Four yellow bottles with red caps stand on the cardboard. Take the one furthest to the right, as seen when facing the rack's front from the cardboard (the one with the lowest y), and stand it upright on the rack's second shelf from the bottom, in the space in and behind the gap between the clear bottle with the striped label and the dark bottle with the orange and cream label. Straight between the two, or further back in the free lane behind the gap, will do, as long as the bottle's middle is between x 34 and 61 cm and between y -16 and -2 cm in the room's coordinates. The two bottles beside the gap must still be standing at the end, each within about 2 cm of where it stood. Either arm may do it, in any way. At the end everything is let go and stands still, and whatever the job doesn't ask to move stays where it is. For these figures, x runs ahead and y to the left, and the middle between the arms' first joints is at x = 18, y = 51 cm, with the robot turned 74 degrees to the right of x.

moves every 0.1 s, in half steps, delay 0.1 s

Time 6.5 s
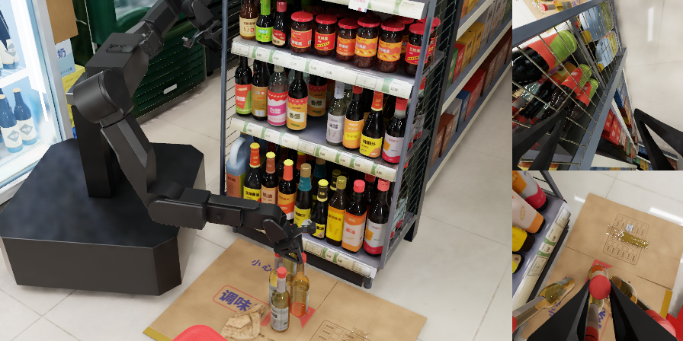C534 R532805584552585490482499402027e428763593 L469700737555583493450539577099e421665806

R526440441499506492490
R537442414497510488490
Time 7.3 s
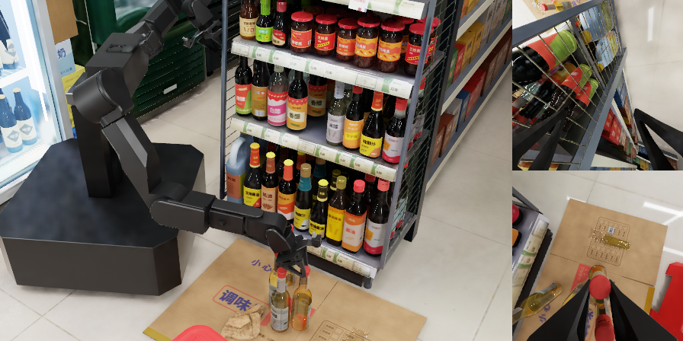C534 R533801565549586486473500404027e431758585 L469700737555583493450539577099e421665806

R457466416495514492490
R443472422495514492490
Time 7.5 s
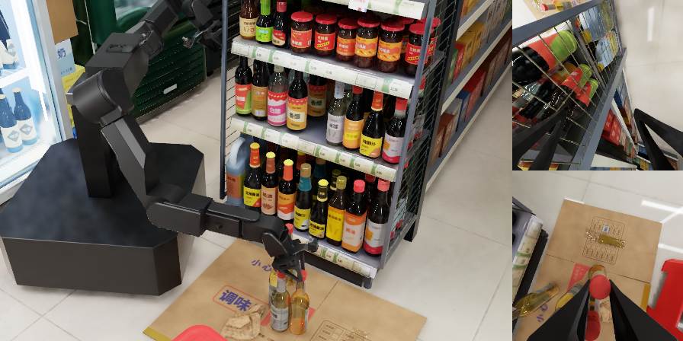C534 R529801559549586484470500405027e429758583 L469700737555583493450539577099e421665806

R438470432497512492490
R440468442497510492490
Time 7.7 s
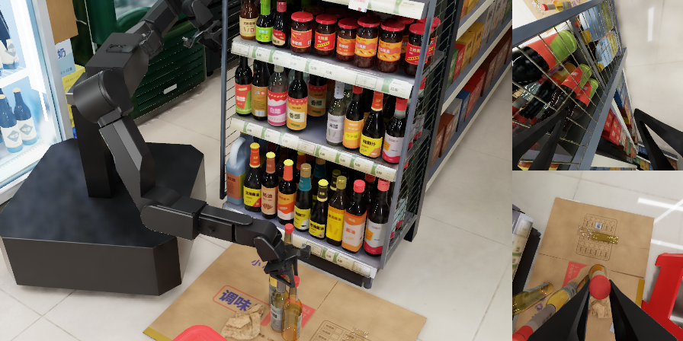C534 R523801555548586482466500406027e424760581 L469700737555583493450539577099e421665806

R442470448495510490490
R447468451495510490490
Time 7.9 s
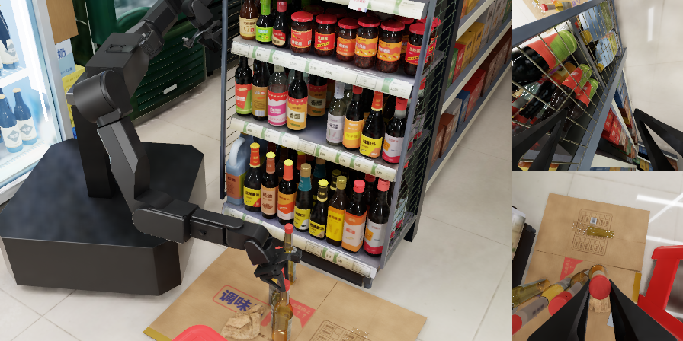C534 R517802552547586482463500407027e418762581 L469700737555583493450539577099e421665806

R453466455495508490490
R465472457493506491490
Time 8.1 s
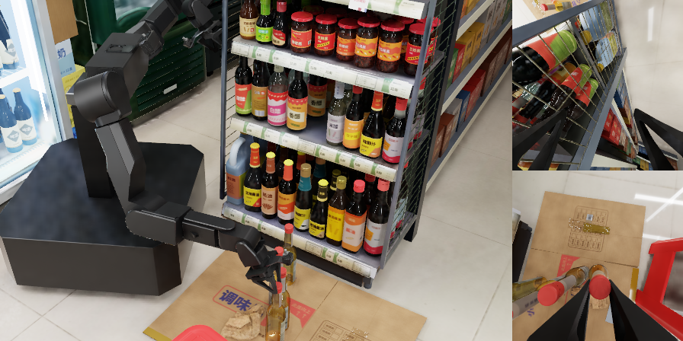C534 R511803551547586481461500408027e413764581 L469700737555583493450539577099e421665806

R476476460493506491490
R480478464495504492490
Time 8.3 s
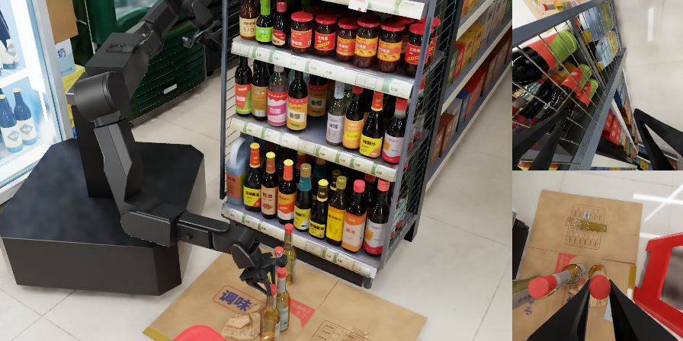C534 R508804549547586480460500408027e410765581 L469700737555583493450539577099e421665806

R484478465495504492490
R490480465495504492490
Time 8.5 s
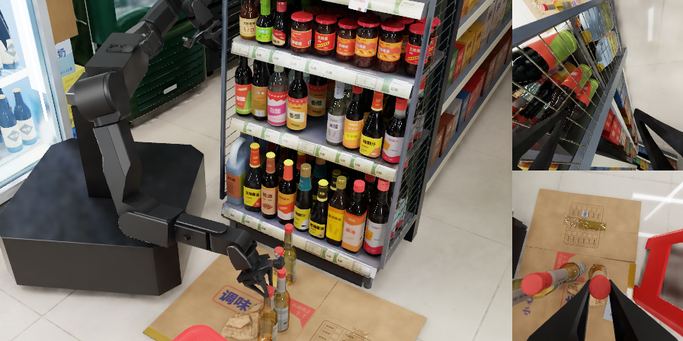C534 R506805549547586479459500409027e408765581 L469700737555583493450539577099e421665806

R497482468493504493490
R497488470495502494490
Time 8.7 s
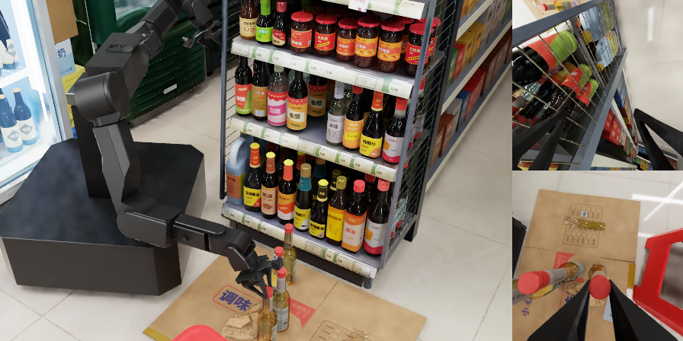C534 R506805549548585479459500409027e408765581 L469700737555583493450539577099e421665806

R495490472
R495492470
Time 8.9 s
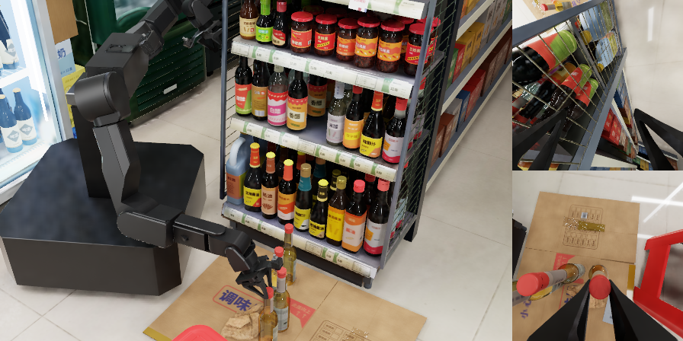C534 R506805548549584478459500409027e408765581 L469700737555583493450539577099e421665806

R493496471
R491496473
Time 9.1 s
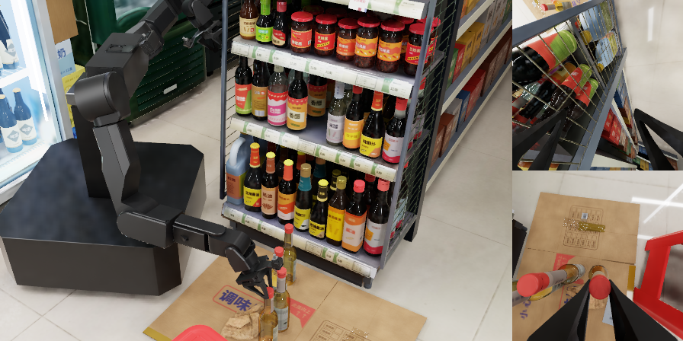C534 R507805548550584478459500409027e408765581 L469700737555583493450539577099e421665806

R491494473
R491494475
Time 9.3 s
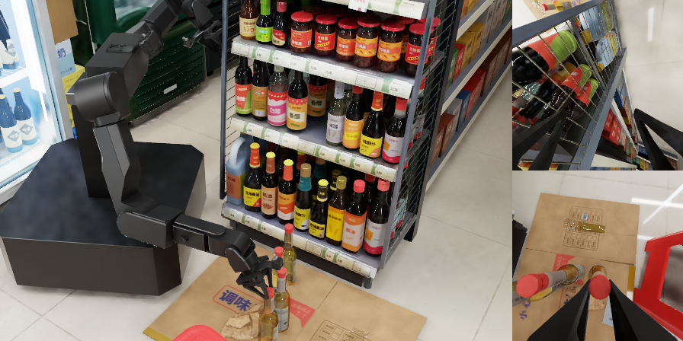C534 R507805548550584478459500409027e408765581 L469700737555583493450539577099e421665806

R491494473
R491494473
R491494473
R492494477
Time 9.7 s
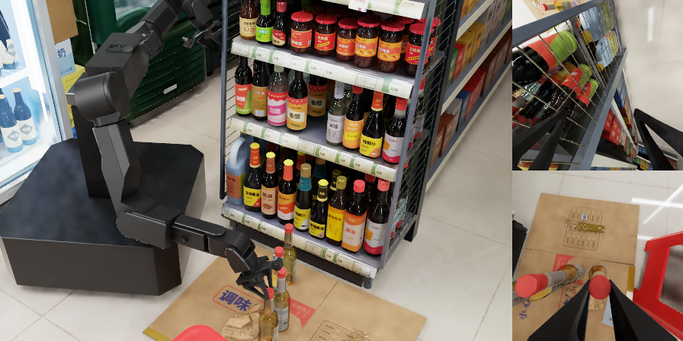C534 R506805547550584478459500409027e407765581 L469700737555583493450539577099e421665806

R495496487
R497496494
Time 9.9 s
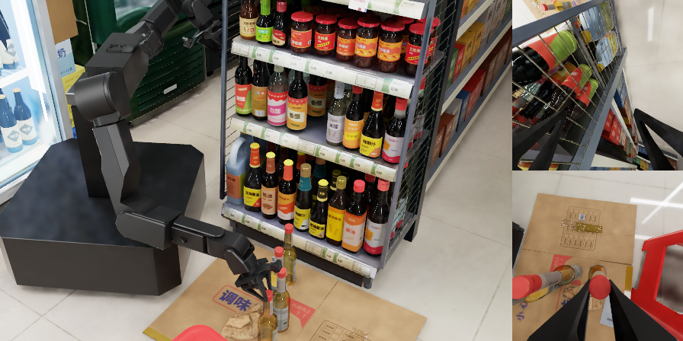C534 R506805545549584477459500409027e407765580 L469700737555583493450539577099e421665806

hold
R500496498500502500531
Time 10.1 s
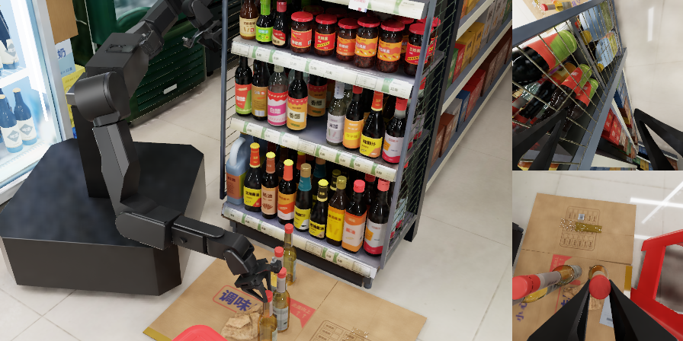C534 R506805545549584477459500409027e407765580 L469700737555583493450539577099e421665806

R500496498498500500531
R500498500498500498527
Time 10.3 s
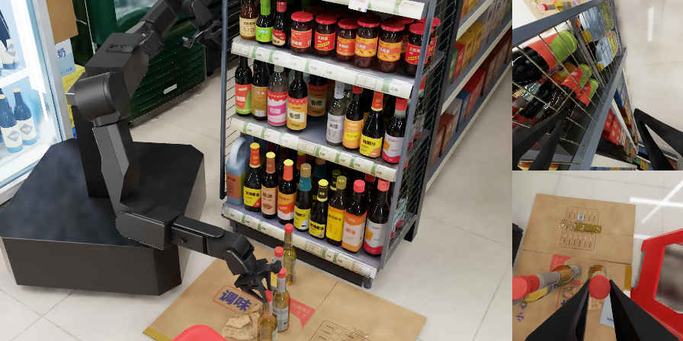C534 R506805545549584477458500409038e407765579 L469700737555583493450539577099e421665806

R498506504500500500508
R499510510
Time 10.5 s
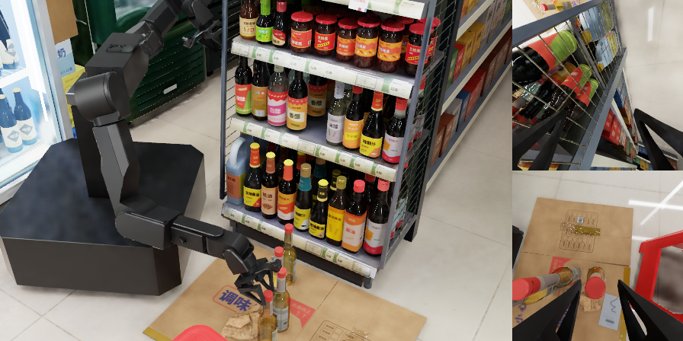C534 R506803544551583476458499409055e407765579 L469700737555583493450539577099e421665806

R499508508
R499508508
R501508506500500496500
R501510506497500492500
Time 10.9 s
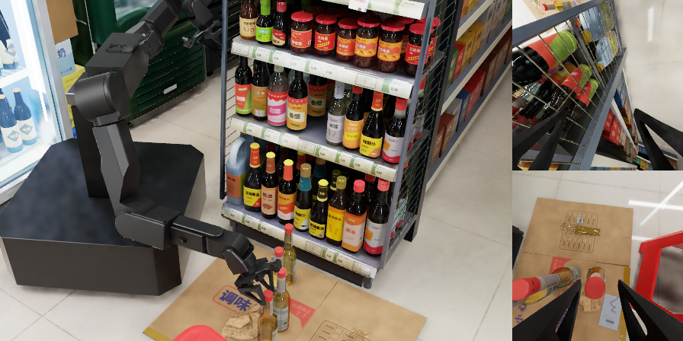C534 R506803544551582475458499409055e407765579 L469700737555583493450539577099e421665806

R497520508492500483500
R497526510489500475500
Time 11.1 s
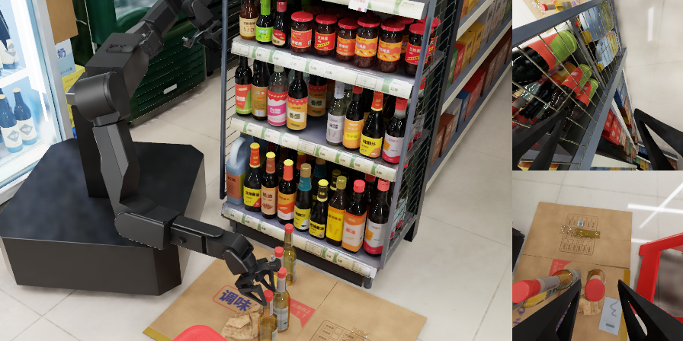C534 R507803543555579474458499409055e406765580 L469700737555583493450539577099e421665806

R493530511487498471500
R497526508485498469500
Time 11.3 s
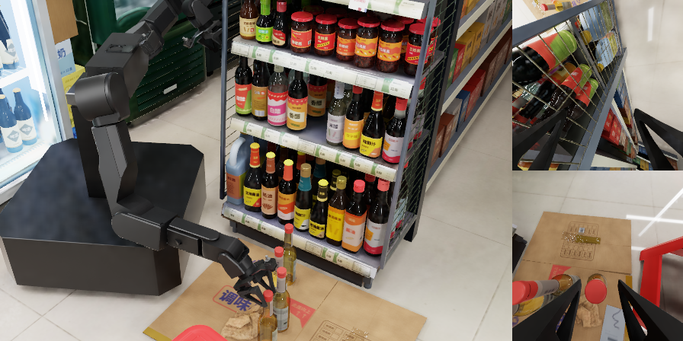C534 R508805544564571470458500409055e403767582 L469700737555583493450539577099e421665806

R494528505485500471500
R493536507487500471500
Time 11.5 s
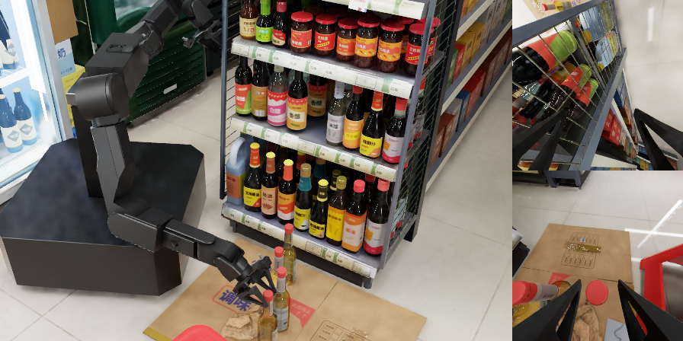C534 R508805543573560466458499409055e400768583 L469700737555583493450539577099e421665806

R493540509487500471500
R491542509487502473500
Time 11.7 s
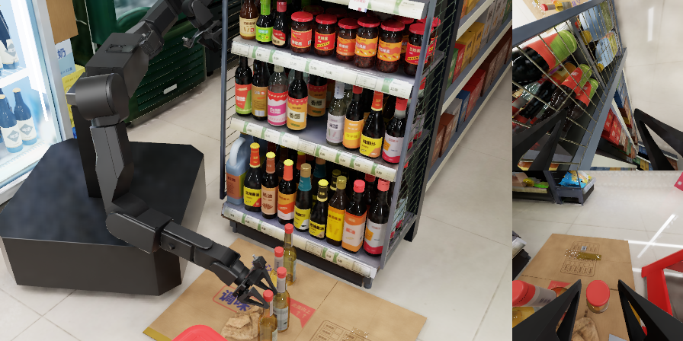C534 R509806543580547463458499409055e398769585 L469700737555583493450539577099e421665806

R491542509489500473500
R491542509489500473500
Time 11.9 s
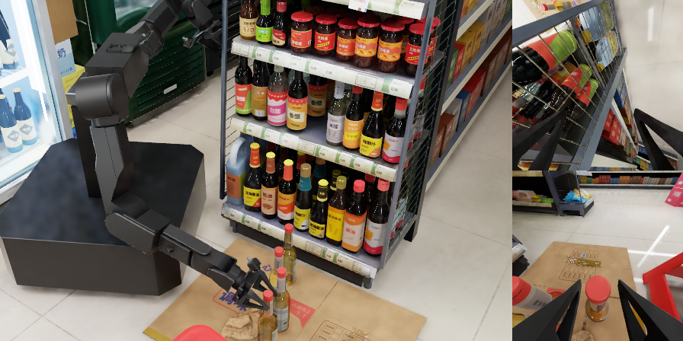C534 R509807544585535461458500409055e398769586 L469700737555583493450539577099e421665806

R490544503487502475500
R495540509490500477500
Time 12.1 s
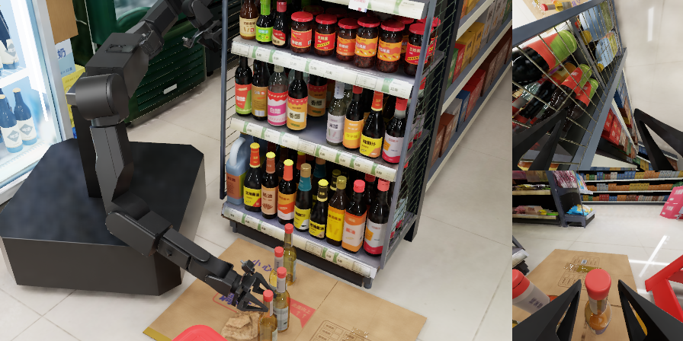C534 R508809543588522459458500409055e398770587 L469700737555583493450539577099e421665806

R503532512495498487500
R507522509492500485500
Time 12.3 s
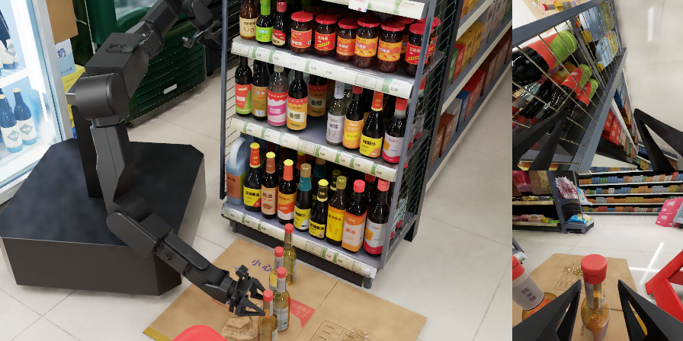C534 R507813543590514458457500410055e399769587 L469700737555583493450539577099e421665806

R509516509490498477500
R507524511495498487500
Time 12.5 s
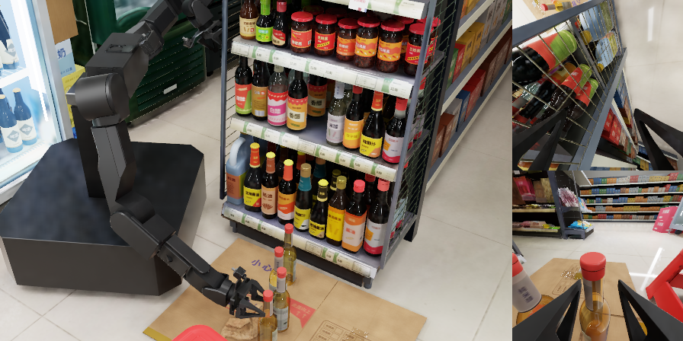C534 R507812543590504457457500410055e402769587 L469700737555583493450539577099e421665806

R505528508495498494500
R502514504493498493500
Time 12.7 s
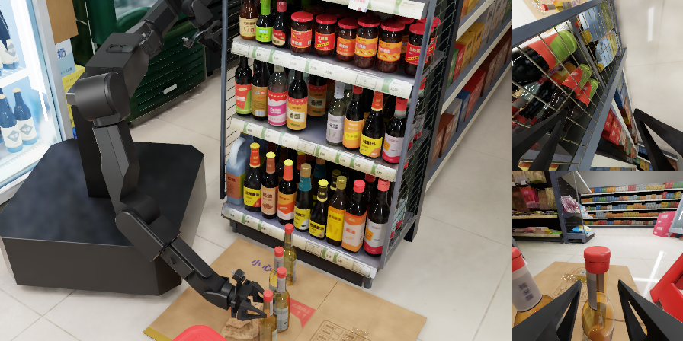C534 R508814544590498457457501410055e406768586 L469700737555583493450539577099e421665806

R506512503
R504502500
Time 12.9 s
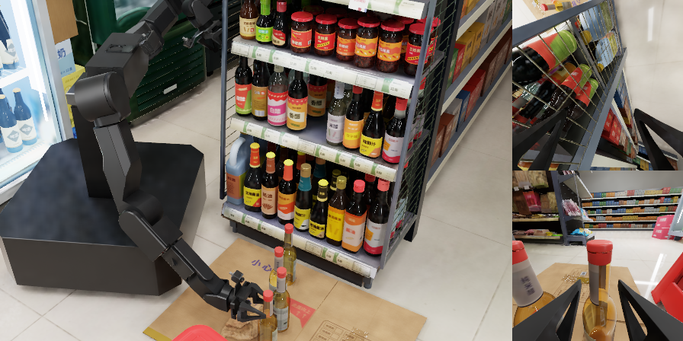C534 R508816545590496457457501410055e408768586 L469700737555583493450539577099e421665806

hold
R504496500
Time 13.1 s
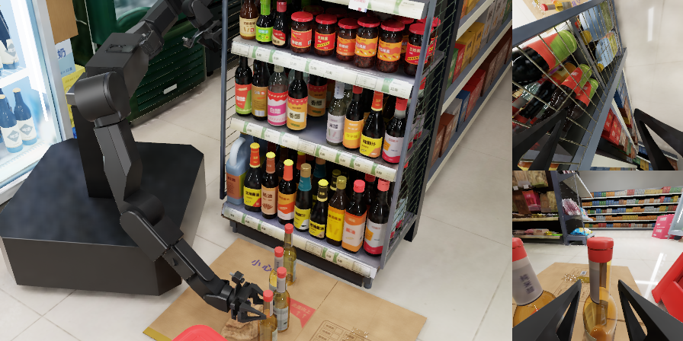C534 R508817545590496457457501410055e409767586 L469700737555583493450539577099e421665806

R504496500
R504496498
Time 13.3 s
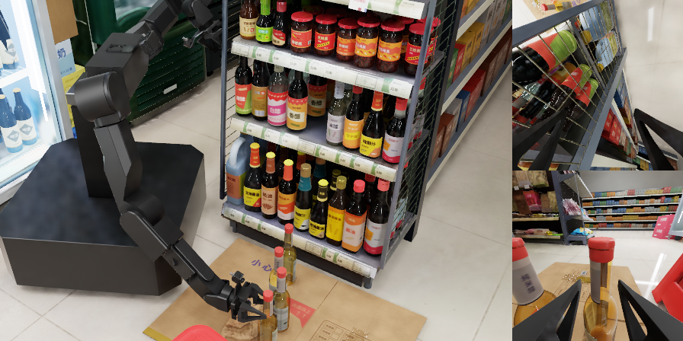C534 R508817545590496458458500409055e409767586 L469700737555583493450539577099e421665806

R503494494
R501494494
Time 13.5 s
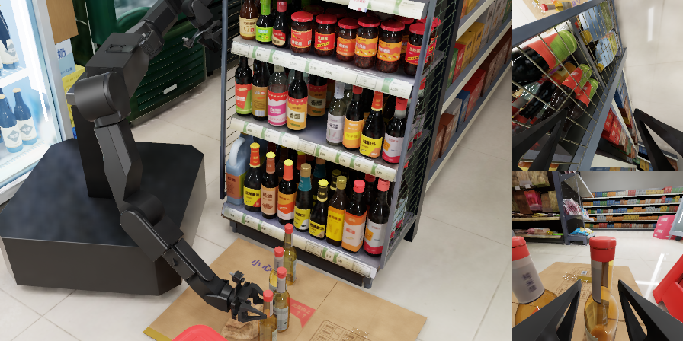C534 R508817545591496458458500409055e409767586 L469700737555583493450539577099e421665806

R502496496
hold
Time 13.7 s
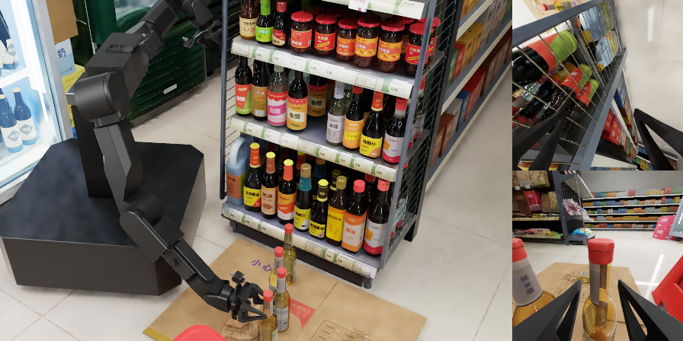C534 R508816545591496458458500409055e409767585 L469700737555583493450539577099e421665806

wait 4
R502502498
R504504496
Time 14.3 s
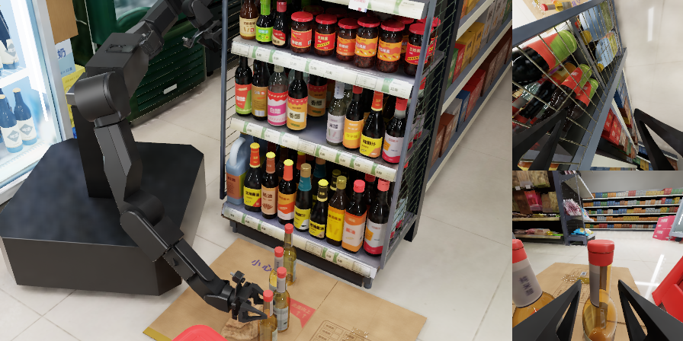C534 R508816545591496458458500409055e409767585 L469700737555583493450539577099e421665806

R504502496
R502500496
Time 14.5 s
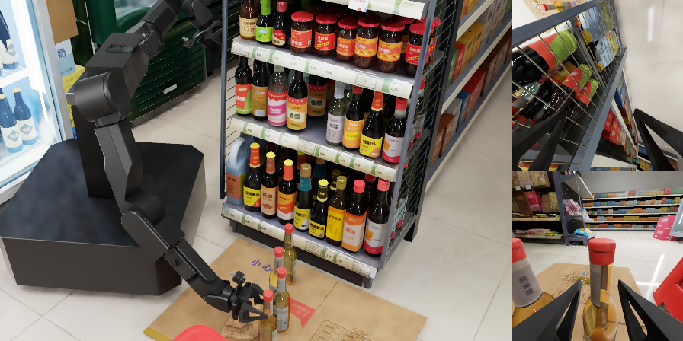C534 R509816545591496458458500409055e410767585 L469700737555583493450539577099e421665806

R498500496500500500460
R498500498500500500460
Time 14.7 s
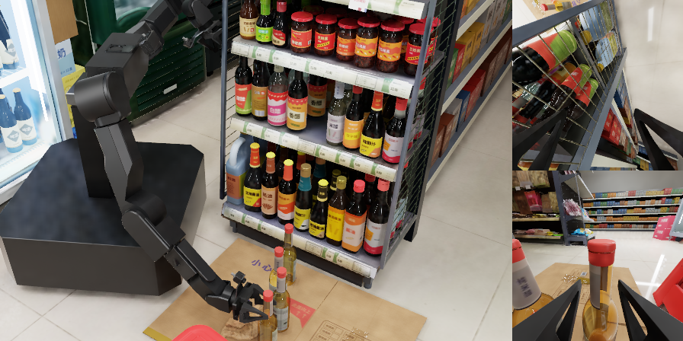C534 R509816545591496458458500409049e410767585 L469700737555583493450539577099e421665806

R498502496500500500460
R498500498500500500468
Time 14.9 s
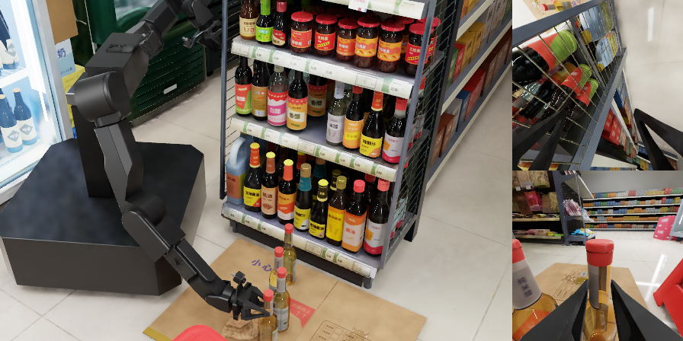C534 R509816545591495458458500409034e410766585 L469700737555583493450539577099e421665806

R498502496500502502468
R500500498500500500468
